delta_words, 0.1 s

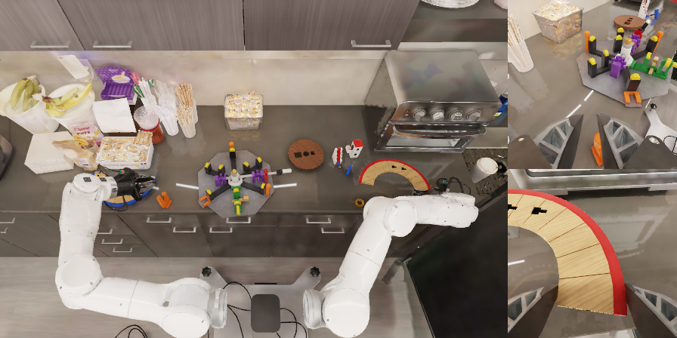R 683 1142 576, 8 77 64, 99 -1 -11, 60. L -393 1058 583, 61 62 49, 61 2 -79, 14. Camera 1234, 0 86 51, 100 1 0

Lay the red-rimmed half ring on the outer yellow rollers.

R left 42 up 34 away 2 tipnear 1 cw 2 close 41 L right 0 open 1
